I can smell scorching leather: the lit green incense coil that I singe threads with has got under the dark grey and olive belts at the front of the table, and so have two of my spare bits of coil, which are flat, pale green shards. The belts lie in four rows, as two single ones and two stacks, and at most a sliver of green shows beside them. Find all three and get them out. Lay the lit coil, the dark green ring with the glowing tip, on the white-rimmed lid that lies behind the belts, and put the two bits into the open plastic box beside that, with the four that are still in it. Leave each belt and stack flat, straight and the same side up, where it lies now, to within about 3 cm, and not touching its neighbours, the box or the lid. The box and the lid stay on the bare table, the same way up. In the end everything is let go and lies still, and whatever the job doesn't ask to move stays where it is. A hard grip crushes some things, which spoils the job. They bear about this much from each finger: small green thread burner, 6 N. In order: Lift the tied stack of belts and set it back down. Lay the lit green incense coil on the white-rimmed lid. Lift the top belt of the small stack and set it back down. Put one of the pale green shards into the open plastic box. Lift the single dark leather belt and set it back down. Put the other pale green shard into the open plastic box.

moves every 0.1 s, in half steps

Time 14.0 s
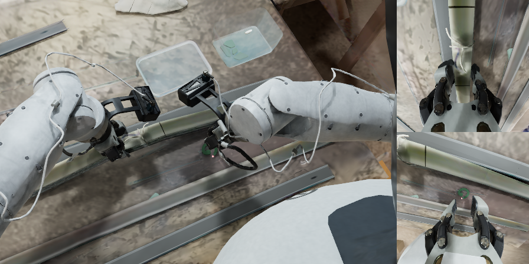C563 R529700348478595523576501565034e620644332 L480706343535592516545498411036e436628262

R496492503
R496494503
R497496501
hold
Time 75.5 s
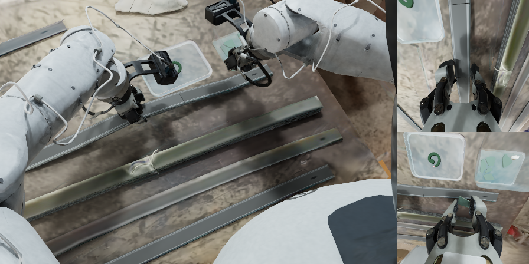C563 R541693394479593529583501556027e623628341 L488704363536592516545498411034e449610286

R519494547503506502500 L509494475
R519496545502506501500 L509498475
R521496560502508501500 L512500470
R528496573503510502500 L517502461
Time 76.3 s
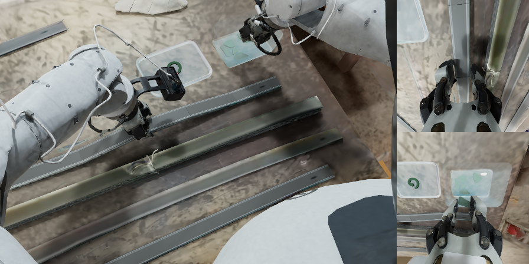C563 R551693415481592533588501548027e620626343 L492706356536592516545498411034e444610282

R516494545503506502500e483506502 L499526497
R507498524 L499518497
R506498522 L497518501
R505496524501502503500 L495518504498502499490
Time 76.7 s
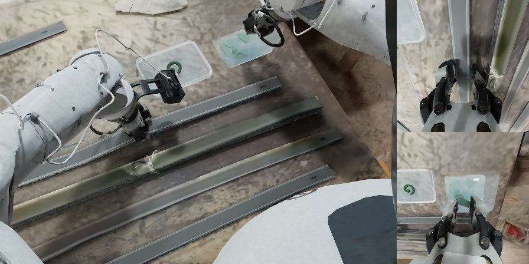C563 R554694420481592534589501546027e618627343 L492709356537592516544498410034e446612283

R507494524 L493516505
R503496520 L493514505
R500494516 L494512503
R499494513502502501500 L495512504
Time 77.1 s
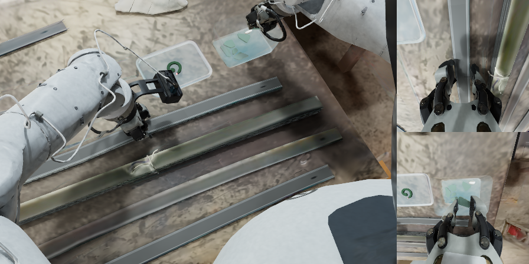C563 R555694424481592535589501545027e617626343 L491711357537592515544497410034e447613284

R499494513 L495512504
R501496514 L494512503
R503496515502502501500 L495510502
R500494509 L495508502
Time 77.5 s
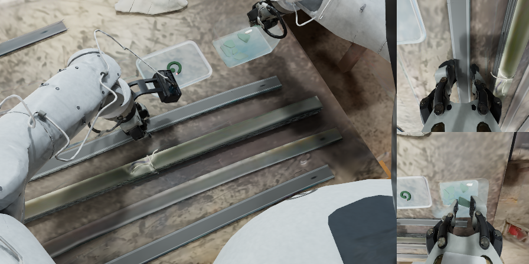C563 R556694426481592535590501544027e616626344 L491712358537592515544497410034e448614285

R495494504 L496506500
R495494504 L497504498
R496494503 L497504498
R496496503 L497504498
R496496503 L497504498
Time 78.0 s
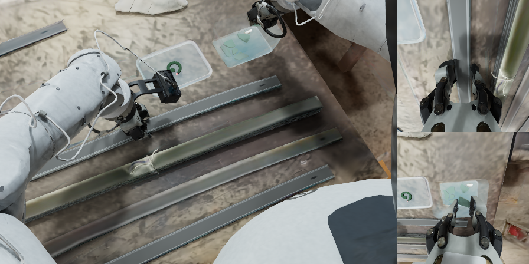C563 R556693426481592535590501544027e615626344 L491713358537592515544497410034e449614285

R499496502
hold
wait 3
L498500499501500503525
L498500499501500503525
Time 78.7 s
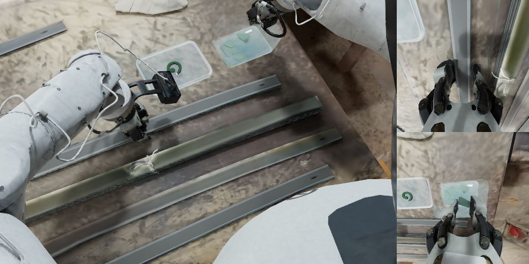C563 R555693426481592536590501544027e615626344 L490713358536592515544498410040e449614285

L502500501500500500517
L503498502
L506498501
L507498499
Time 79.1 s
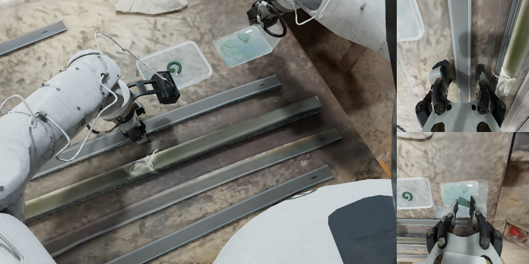C563 R556693426481592536590501544027e615626344 L490713358536592515544498410057e448613285

L504498500
L498468499
L495440497
L491450504
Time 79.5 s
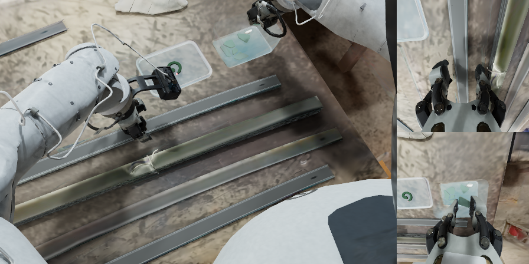C563 R556693426481592536590501544027e615626344 L490707357536592515544497410057e445610283

L494456490
L494448469
L492434466
R483506493 L496448454
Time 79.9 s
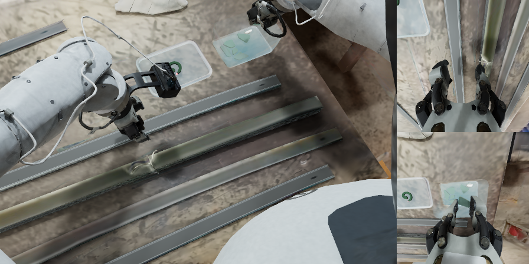C563 R556693426481592536590501544027e615626344 L489698352536592515544497410057e440604279

R468512487 L501466441
R456518480 L502474430
R469538494 L501476429e460496444
R483550506 L501478436e466500447
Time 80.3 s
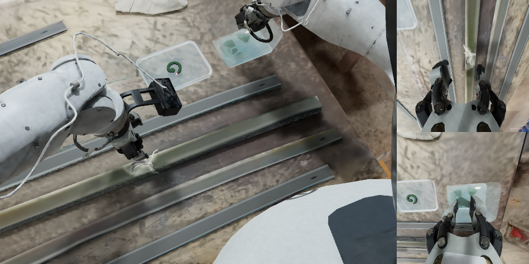C563 R549697425481591536590502544027e610627344 L489691338536592515544498410057e431601268

R493550508 L505482446
R493540505 L502486455
R495524502 L498492476
R497524501 L497494480
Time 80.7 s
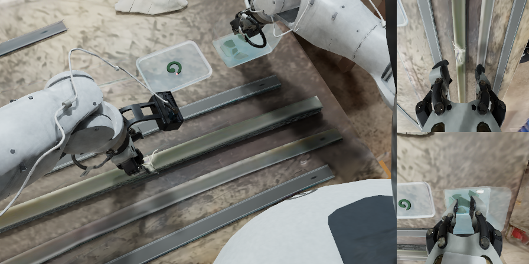C563 R548704427481591536590502544027e605629343 L490689330537592515544497410057e427600262

R497526501 L498492478
R499526497 L498492478
R499522497 L498494483
R498520499 L496496486
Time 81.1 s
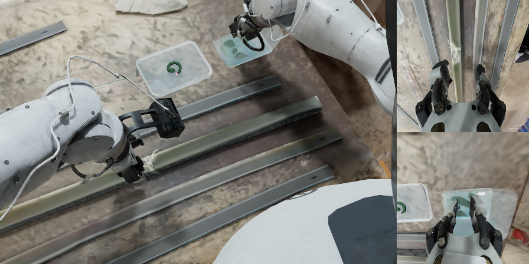C563 R548707428481591536590502544026e603630343 L490688326537592515544497410057e426599259

R497518498 L497496489
R497516498 L497496489
R499516497 L498496487
R499516497 L497496489
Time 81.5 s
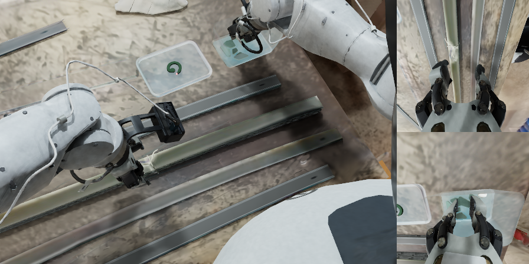C563 R548710428481591536590502544026e601630343 L490687324537592515544497410057e425599257

R499512497 L497498494
R497506496 L497498498
R497504496 L496498500
R499504497 L496500500
R499504497
R499504497
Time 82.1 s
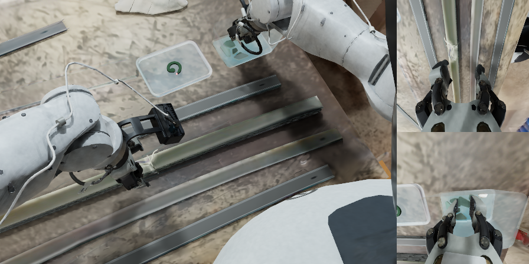C563 R548711428481591536590502544026e600631342 L490687323536592515544498410057e425599257

R498502499
R498502499
hold
hold
hold
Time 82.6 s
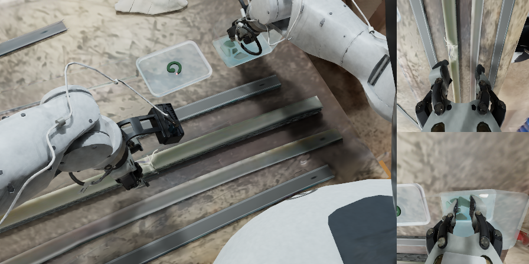C563 R547711427481592536590501544026e600631342 L490687323536592515544498410057e425599257

R500500500500500500514
R500500500500500500513
R500500500500500500509
hold
